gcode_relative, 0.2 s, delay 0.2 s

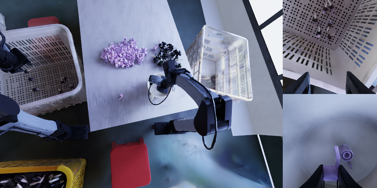R 262 -242 456, 4 13 -99, 94 -34 0, 18. L 339 487 565, 17 9 -98, 70 -71 6, 44. Camera 29 -15 1157, 26 -15 -95, -4 -99 14

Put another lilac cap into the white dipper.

T1 G91 G1 X-0.4 Y-0.2 Z-1.3 A0.1 B-0.2 C0.1 S4.1
T2 G91 G1 X0.1 Y0.8 Z0.4 A0.0 B0.0 C0.0 S44.7
